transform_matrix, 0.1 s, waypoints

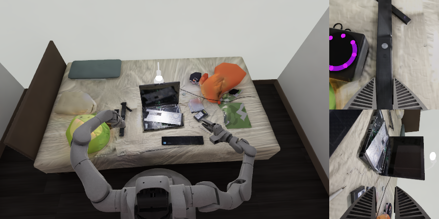R 579 -373 156, 77 55 -34, 27 20 94, 39. L 644 278 28, 31 0 -95, 0 -100 1, 34. Camera -137 -35 1422, 56 -3 -83, -5 -100 0
right matrix: -0.581 0.274 0.767 0.579 0.814 0.198 0.546 -0.373 -0.002 0.941 -0.339 0.156; gripper: 0.039
left matrix: 0.952 0.004 0.307 0.644 0.006 -1.000 -0.004 0.278 0.307 0.005 -0.952 0.028; gripper: 0.034

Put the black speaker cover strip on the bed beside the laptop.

right matrix: -0.581 0.274 0.766 0.579 0.814 0.199 0.546 -0.372 -0.003 0.941 -0.339 0.157; gripper: 0.040
left matrix: 0.951 0.001 0.309 0.645 0.005 -1.000 -0.011 0.276 0.309 0.012 -0.951 0.030; gripper: 0.025
